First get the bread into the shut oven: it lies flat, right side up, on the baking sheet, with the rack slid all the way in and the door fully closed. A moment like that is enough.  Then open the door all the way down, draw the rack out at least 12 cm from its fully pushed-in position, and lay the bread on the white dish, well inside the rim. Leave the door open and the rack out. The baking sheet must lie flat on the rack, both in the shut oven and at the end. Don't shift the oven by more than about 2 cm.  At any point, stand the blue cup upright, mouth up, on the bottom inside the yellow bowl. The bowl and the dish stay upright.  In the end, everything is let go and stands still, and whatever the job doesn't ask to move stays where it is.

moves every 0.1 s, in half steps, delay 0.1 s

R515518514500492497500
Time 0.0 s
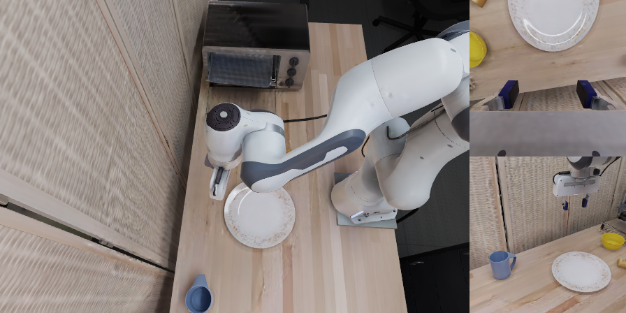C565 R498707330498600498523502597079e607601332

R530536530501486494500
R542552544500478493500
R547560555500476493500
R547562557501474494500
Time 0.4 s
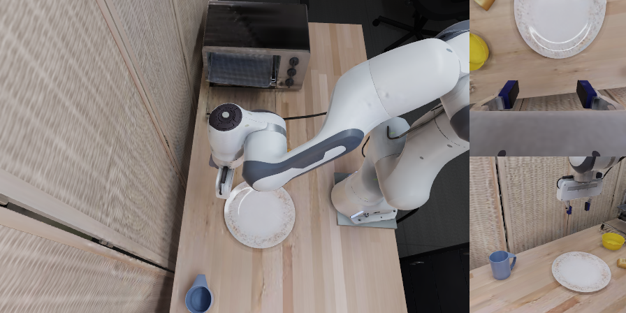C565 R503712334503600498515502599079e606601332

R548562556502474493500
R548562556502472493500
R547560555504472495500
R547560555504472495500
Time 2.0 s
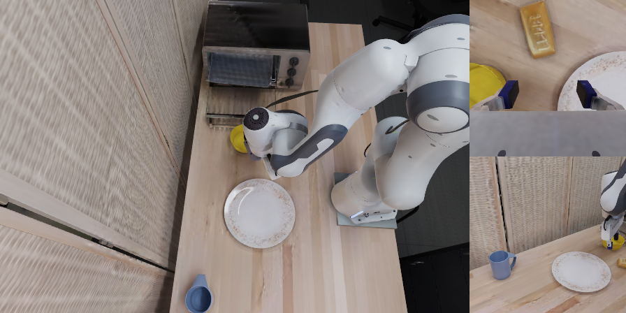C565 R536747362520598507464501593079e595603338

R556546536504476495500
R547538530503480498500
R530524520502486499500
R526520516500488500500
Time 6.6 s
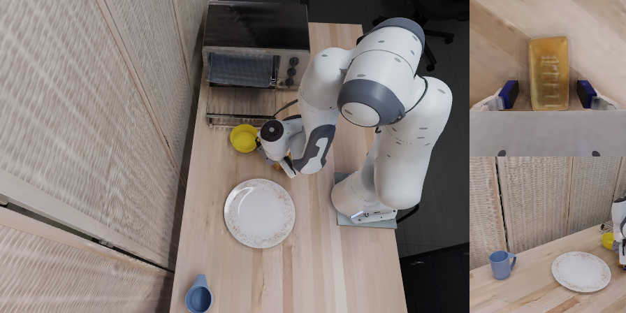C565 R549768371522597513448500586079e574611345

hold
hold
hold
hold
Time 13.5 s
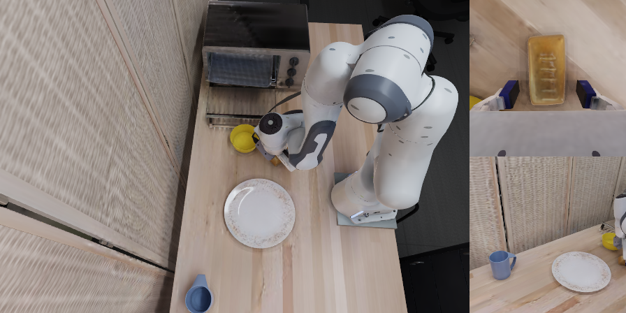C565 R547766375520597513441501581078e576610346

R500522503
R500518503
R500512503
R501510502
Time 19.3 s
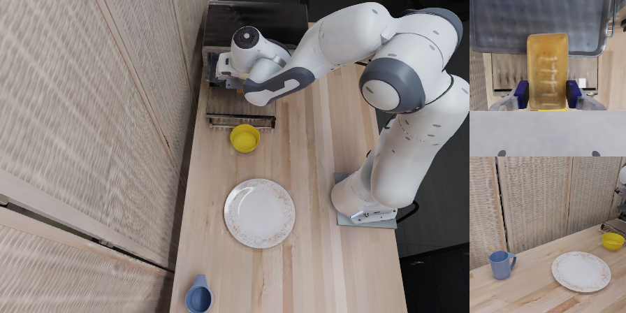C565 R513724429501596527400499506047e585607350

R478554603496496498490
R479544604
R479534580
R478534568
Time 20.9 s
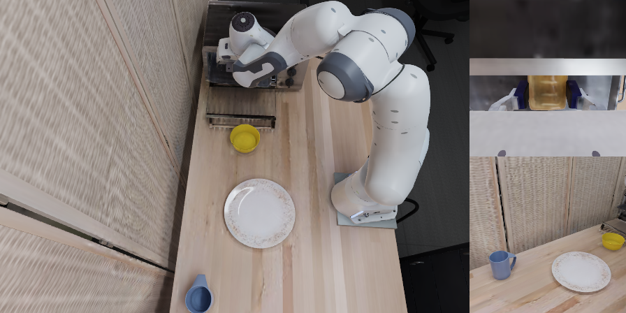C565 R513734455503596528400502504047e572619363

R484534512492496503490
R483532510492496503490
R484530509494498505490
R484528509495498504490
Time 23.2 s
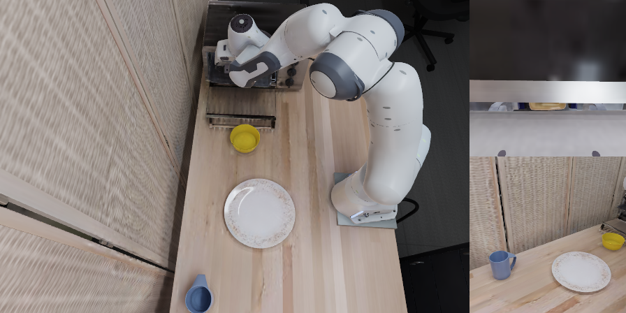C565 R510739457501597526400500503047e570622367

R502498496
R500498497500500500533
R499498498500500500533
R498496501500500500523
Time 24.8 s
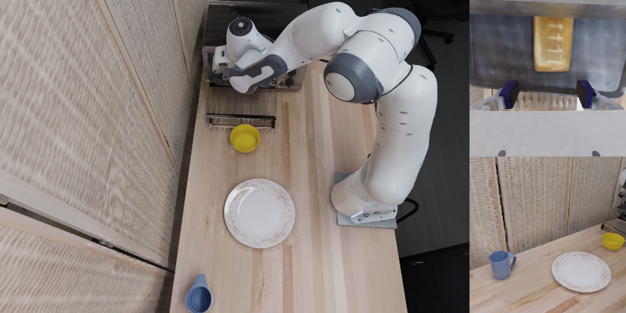C565 R509734440500598519400500501078e575615360

R518524420477504499500
R518536437476504500500
R514548465477502499500
R511558487480502500500
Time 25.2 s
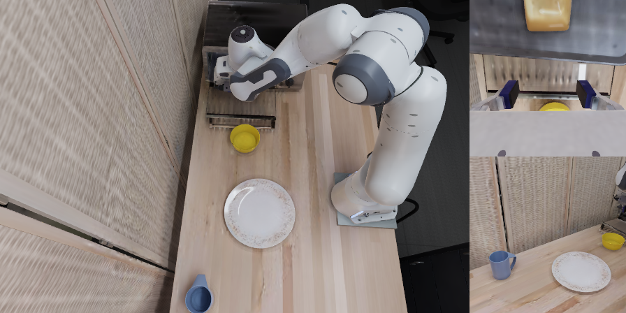C565 R511738428499600508400499502078e577614358

R507556517484502499500
R502556540486502498500
R497544564492500499500
R492530580493500498500
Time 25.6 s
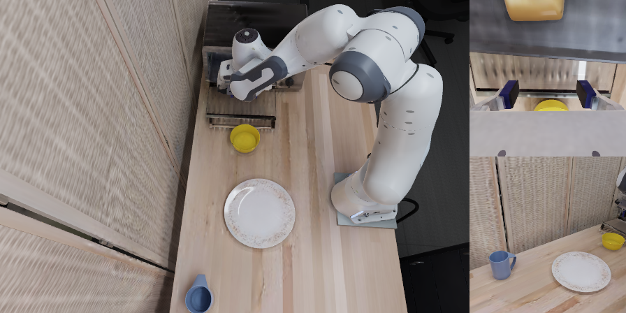C565 R513744430499600502400499503078e576616361

R489520587
R488516588
R486514587
R488516588
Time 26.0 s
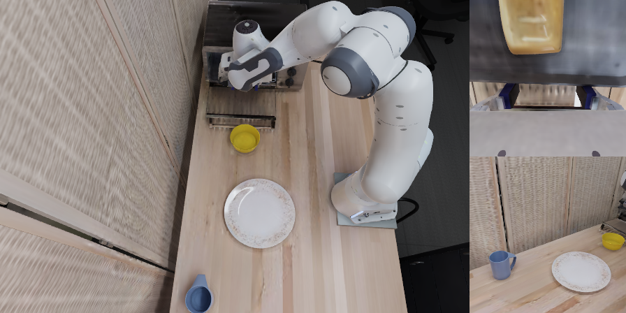C565 R514744439500600501400500503078e574619366

R492516580504500499500
R494516574513502501500
R498516568520500500500
R500514564524500500500
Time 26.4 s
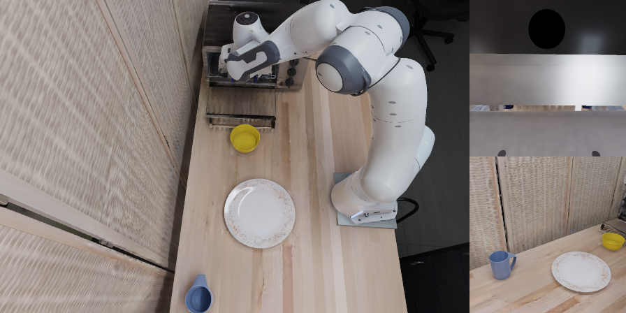C565 R513743449498600505400498503078e573622369

R504512556524500495500
R504514549520500493500
R503514542517500493500
R502514540515500494500
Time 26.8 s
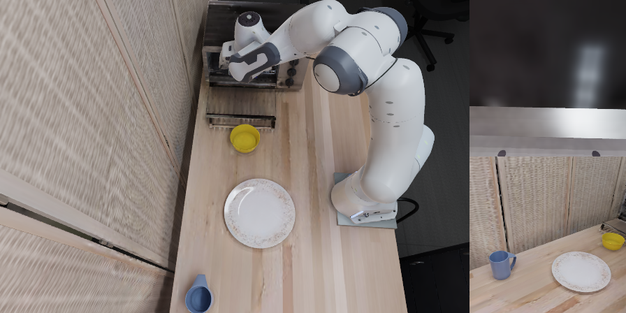C565 R514743454498599512400498502078e572623370

R502514536514502495500
R501514539511502495500
R501514539511502495500
R499512540511502495500
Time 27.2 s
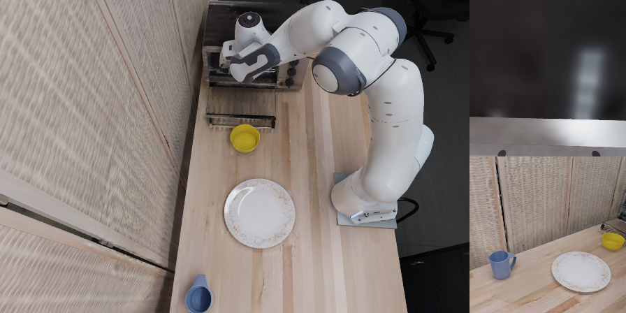C565 R514743456498599515400497502078e572623370

R500514537508502494500
R498514534508502494500
R497516530508500494500
R498516528508500494500
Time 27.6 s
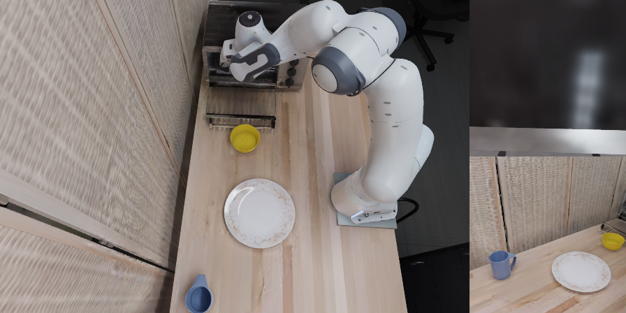C565 R514743457498599516400497503078e571623370

R497516527508500494500
R497516527508502494500
R498514524506502495500
R497512517
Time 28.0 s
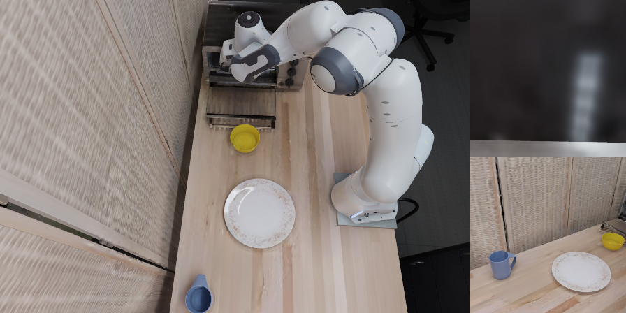C565 R514744459500598518400499503078e571624371

R497506510
R500500510
R501496509
R501494509
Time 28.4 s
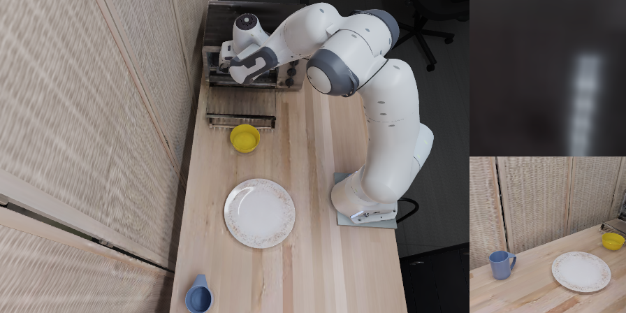C565 R514745459500598518400500503078e569626371

R501494509
R500492480
R500492453
R496492426
R494494400502500499500
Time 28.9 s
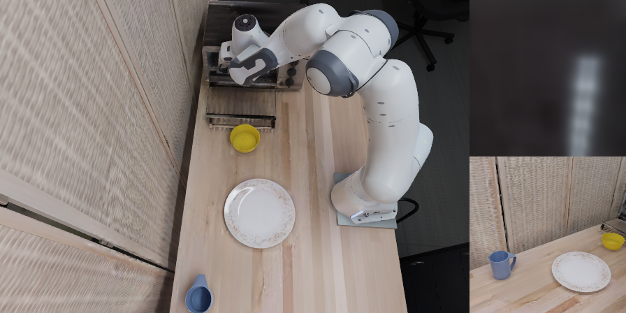C565 R513745459501598520400500503078e569625370

R488496385508504494486
R482496380515506489486
R476500379519508489481
R473504381521508487488
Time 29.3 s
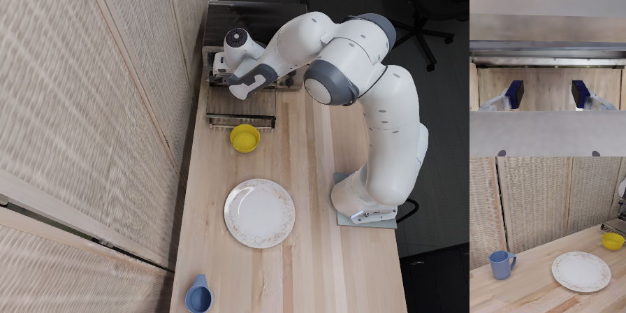C565 R508746448505596528400504504062e565624363

R475506387522508486482
R478510395522508486487
R480514401521510485482
R482520407523512484488
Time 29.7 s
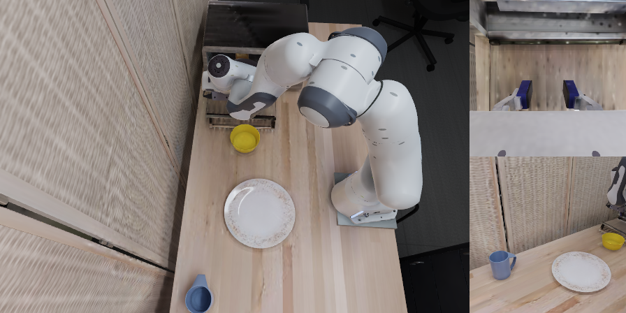C565 R499745433512590543401510508035e559623349

R480524411523512481483
R479526414525512480488
R477528418526512478483
R476532423529512479488
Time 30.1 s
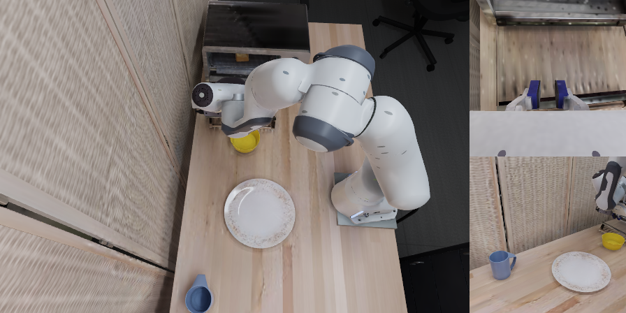C565 R494747420521582553402515514012e553626337

R484542435521510482495
R493552446512508486500
R505564459503506490500
R515570469497506492500
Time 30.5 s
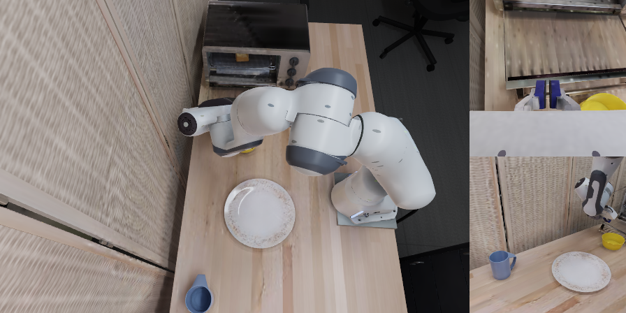C565 R488752411526575561403519518004e548632329

R519564479494506495500
R519560486492506496500
R518548497492506499500
R518542507490506500500
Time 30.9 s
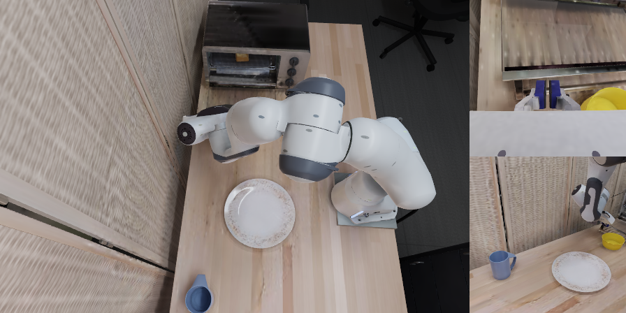C565 R489758410527573562404521518004e545636328

R517540510490506500500
R518538507490506500500
R518540504490506500500
R520544507492506499500
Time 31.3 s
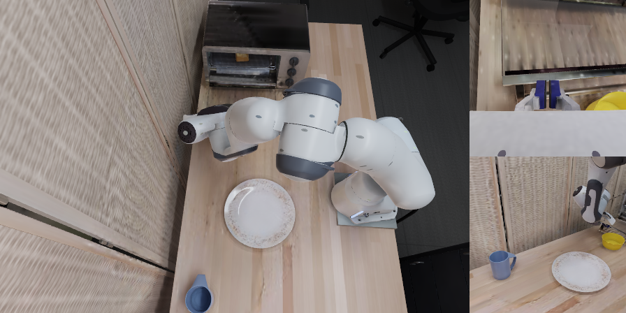C565 R489759412527574562404520518003e544638329

R521548512490506497500
R521554515490506497500
R521556519490506497500
R522556516490506497500
R523558515490506497500
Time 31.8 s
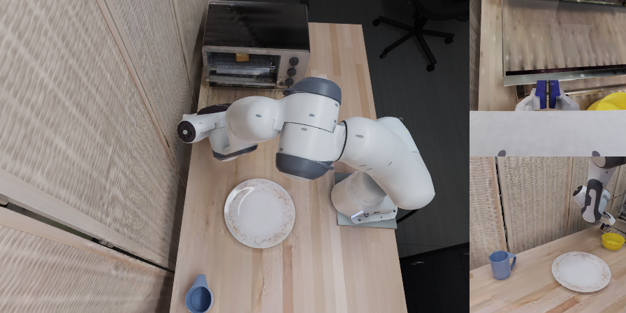C565 R488759413527574562404520518002e544638330

R527558513490506497500
R525558511490504497500
R525558511490504497500
R525558511490504497500
R525558511490504497500
R525558511490504497500
R526542501490504497500
R523524491490504497500
R522510479490504497500
R522494469490504497500
R525498460490504497500
R529500449490504497500
R536510451490506497500
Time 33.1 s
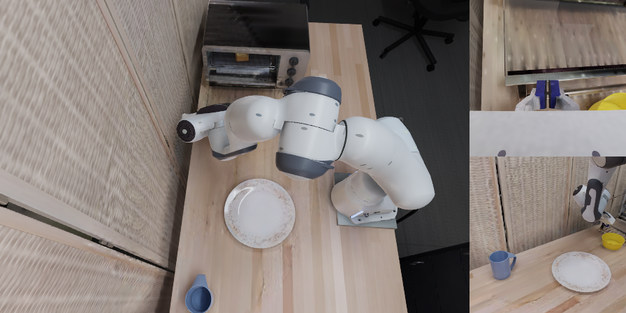C565 R487758412526574562403519518002e544638330

R545518457491506494500
R550524471491508494500
R550526481492508496500
R544526493490506497500
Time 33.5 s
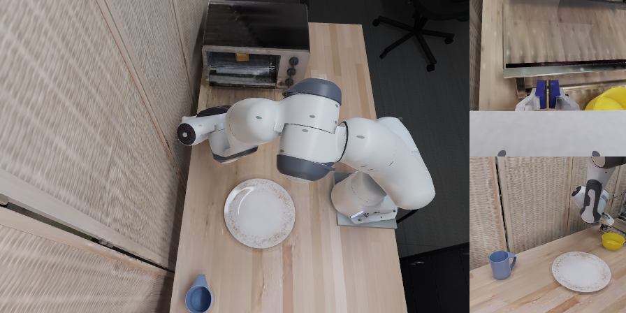C565 R488759410527574562404520518002e544638329

R538526502490506497500
R535530507492506499500
R530532508492504499500
R528534504492502499500
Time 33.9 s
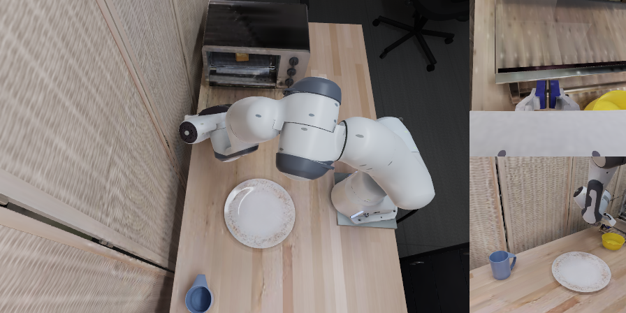C565 R490760412527574561404520519002e544638330

R529536509492504496500
R528536512492504496500
R527534513492504496500
R521530509493502498500
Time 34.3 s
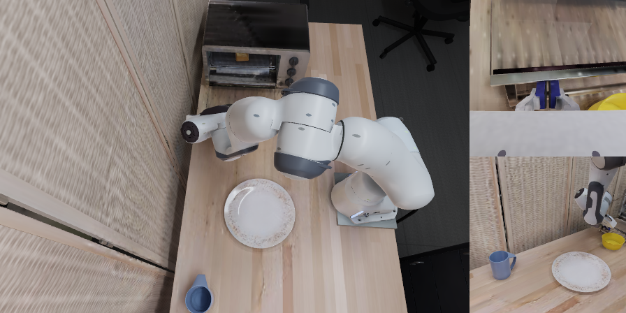C565 R491763413528574561404520519002e543639331

R519524506493502498500
R518520501493502498500
R517516500493502498500
R519514499493502498500
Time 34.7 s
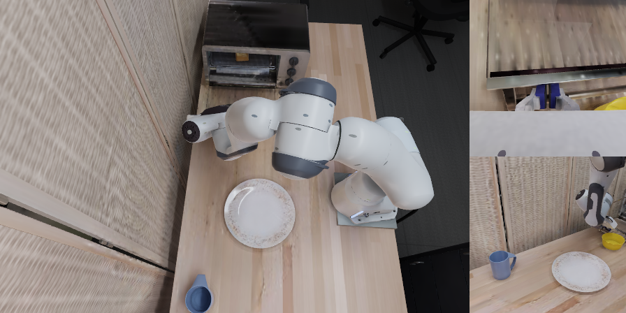C565 R491764414528574561404520519003e542640332

R518514497493504498500
R518514497493502498500
R515510497493502498500
R510506493
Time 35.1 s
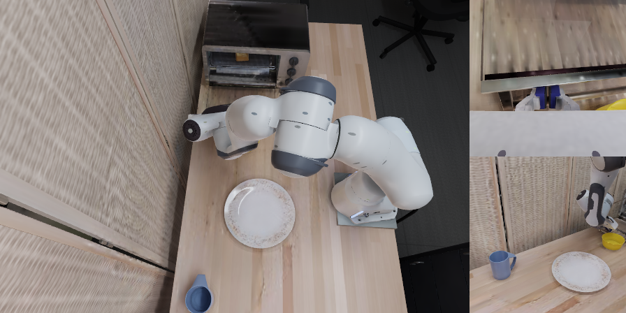C565 R493766415529575559404521520003e542641333

R506502491
R502500489
R502498489
R503498490
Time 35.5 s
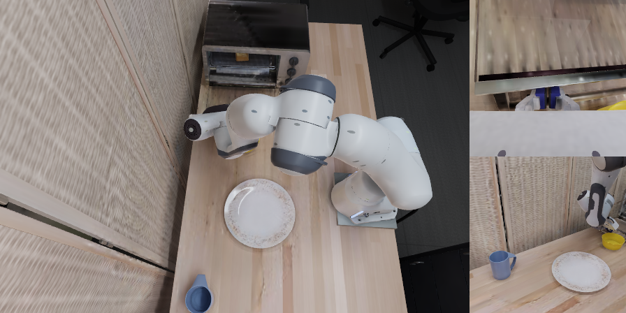C565 R493766415529576559404522519003e542641334

R502496493
R504496495
R504496495
R504496495
R504496495
R502496496
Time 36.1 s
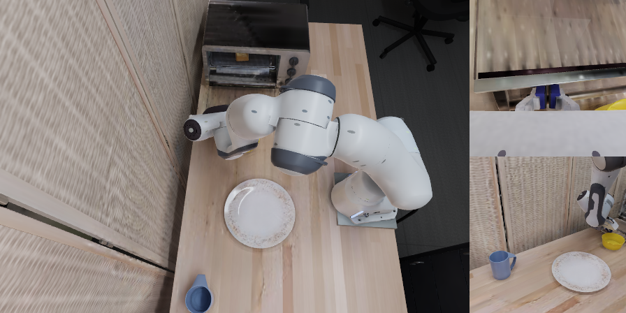C565 R493766415529576558404522520003e542641334

R502496496
R500496497
hold
hold
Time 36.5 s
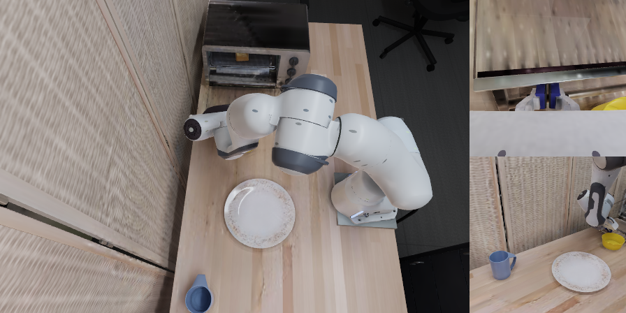C565 R493766414529576558404522520003e542640334

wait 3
R500480507507500500500
R501458512514500499500
R500434517512496503500
R500416517509494509500
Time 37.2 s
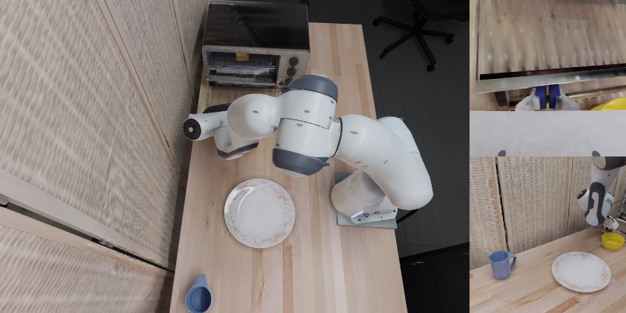C565 R493763415529575560404521520003e544638333

R503402528497490512500
R503394538485488516500
R504392549476486518500
R505394558471486518500
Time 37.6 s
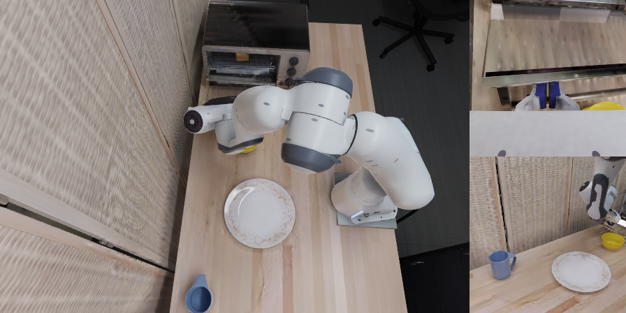C565 R493751416523579557403517516003e550630334

R505402568468488521500
R504412574468490521500
R503422579468492521500
R500430582469492522500
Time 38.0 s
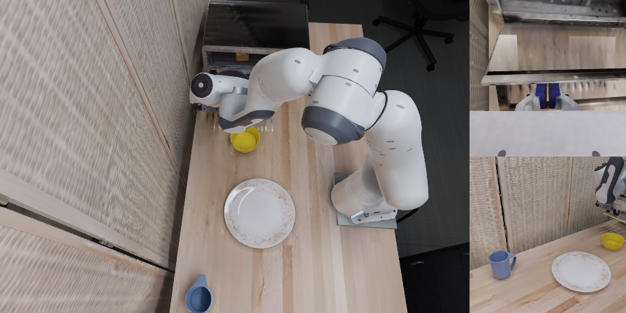C565 R494738425514589543401511508003e561620344

R495440585471492521500
R491444593474492522500
R489450600473496517500
R489458604473498510500
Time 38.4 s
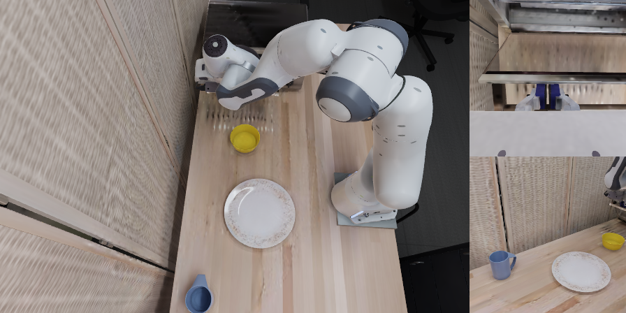C565 R495729435502596527400502503003e569617353

R487472581481500504500
R483482579484500502500
R479494573484502502500
R478504568486502501500
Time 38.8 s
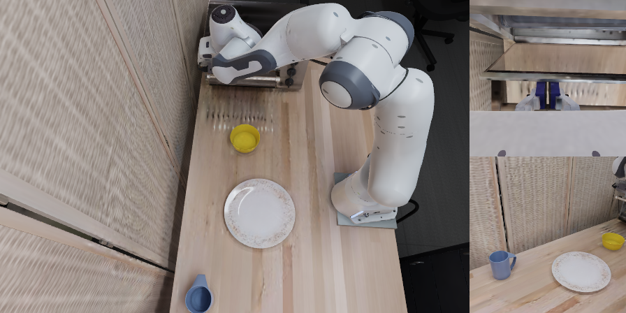C565 R497724443500599517400500502003e571617358

R479510570487502499500
R481512569490502500500
R482514563492502499500
R483514555494502499500
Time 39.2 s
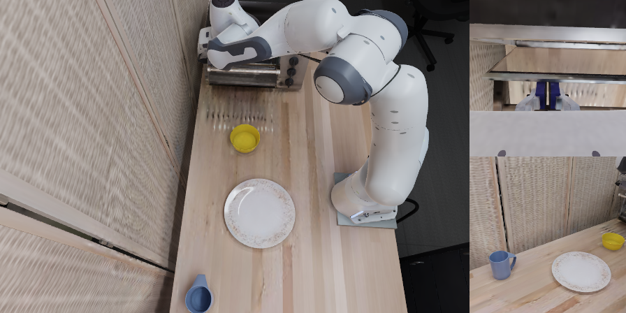C565 R496723449500600509400499502003e570620363

R484514549494502499500
R484514546
R487514547494502499500
R488512548
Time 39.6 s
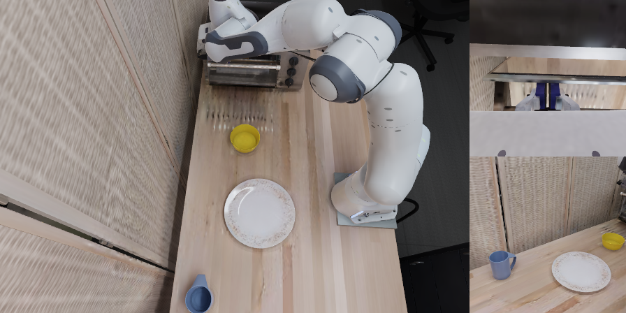C565 R496723452500600507400500502003e568623366

R489514545
R488514538
R489514533
R489514525
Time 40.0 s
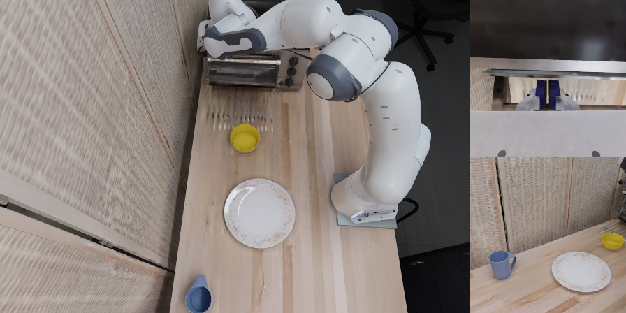C565 R496723455500600506400500502003e568624367

R490514524
R490512524
R489512523
R491506519
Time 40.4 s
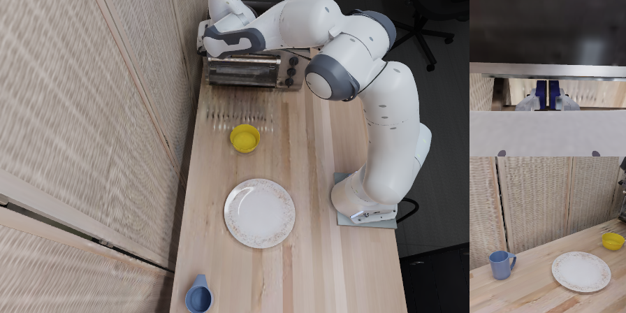C565 R495724456500600505400500502003e567625368

R492502513
R495496504
R497494500
R500492497
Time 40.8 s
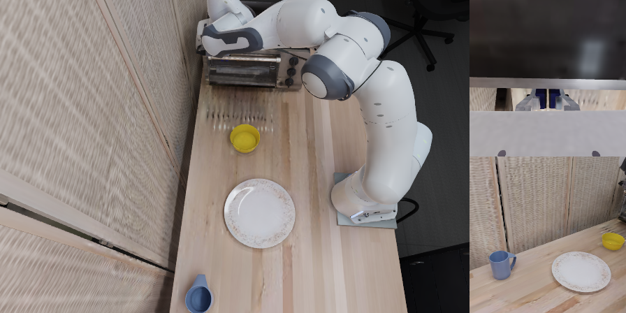C565 R494725458500600505400500502003e566628370

R504494495
R505496496
R505498496
R504498495
R505498496
R505498496
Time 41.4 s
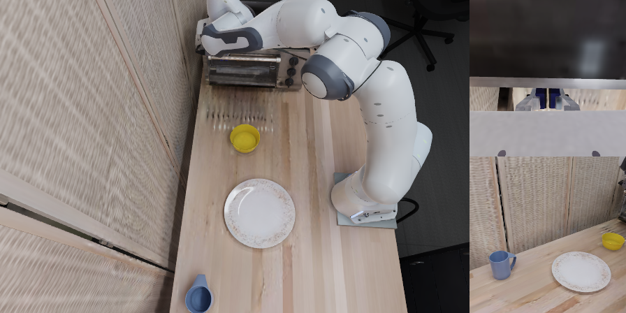C565 R494725458500600505400500503003e566628370

R504498495
R504498495
R504498495
R505498496
R505498496
R503498498
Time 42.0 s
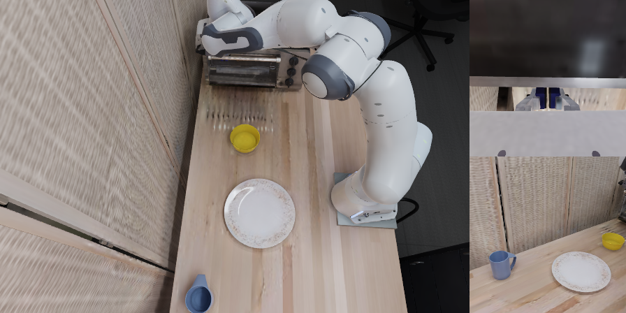C565 R494725458500600505400500503003e566627370

hold
hold
hold
hold
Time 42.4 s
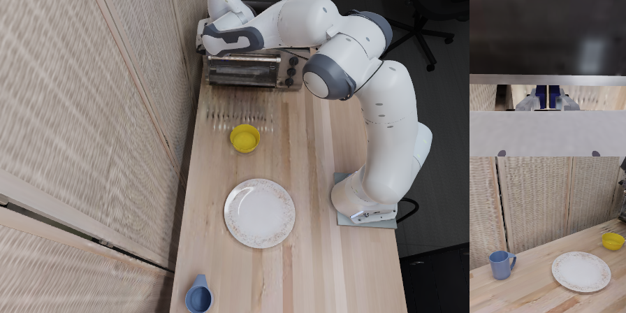C565 R494724458500600505400500503003e567626370

hold
R497504482503500500500
R497508462508500501500
R496510441517500500500
R499510424526498498500
R504514410532498496500
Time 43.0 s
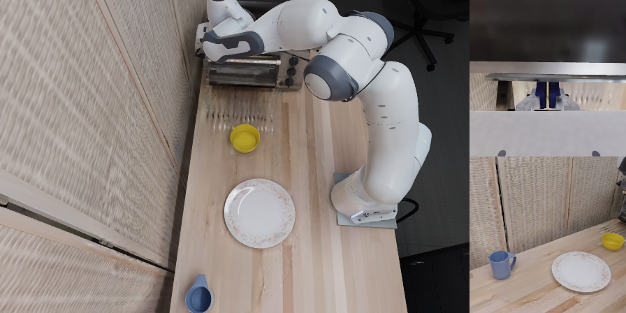C565 R493726454499600509400499504003e567625367

R507518404535498497500
R509526404535500494500
R511530410536500488500
R510538419537502486500
